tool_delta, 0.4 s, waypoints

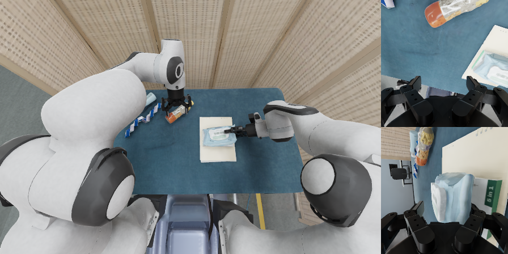R 214 784 247, -87 50 1, 50 87 0, 76. L -70 651 312, 0 89 -46, 96 13 23, 85. Camera 870, 0 94 35, 100 0 0

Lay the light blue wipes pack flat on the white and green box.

R499522492483499501504 L507491494511511531500
